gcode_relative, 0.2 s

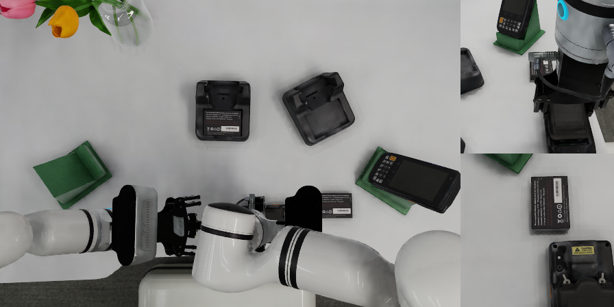R 256 -58 52, 0 -18 -98, -100 2 0, 55. L 259 42 98, -2 -71 -71, -100 3 0, 0. Camera 296 -4 878, 10 -1 -99, -3 -100 0

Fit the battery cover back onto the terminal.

T1 G91 G1 X-0.2 Y0.4 Z-0.7 A0.0 B0.0 C0.0 S14.0
